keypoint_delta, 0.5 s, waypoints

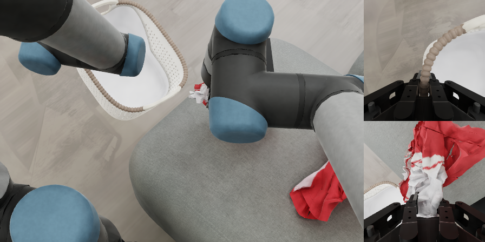R 58 688 445, -9 98 19, 4 20 -98, 23. L -268 803 650, -15 97 21, 87 2 49, 7. Camera 812, 0 87 49, 100 0 0

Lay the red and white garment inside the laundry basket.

R492473508501504481499495526 L500500500494500497506500503
